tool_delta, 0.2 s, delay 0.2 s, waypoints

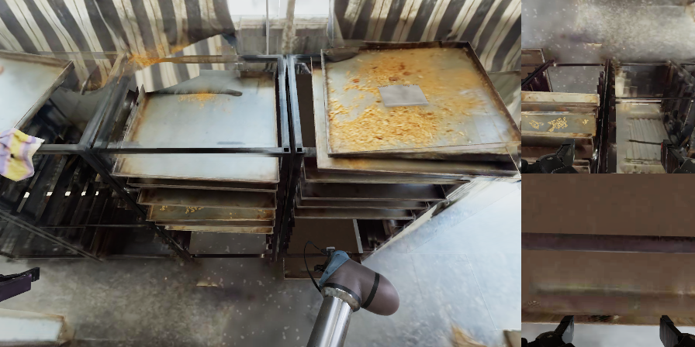R 355 1541 321, 0 100 3, 100 0 1, 88. L -484 545 112, 2 87 49, -100 1 3, 88. Camera 1674, 0 85 53, 100 1 0

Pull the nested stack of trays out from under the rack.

R499500540500500501500
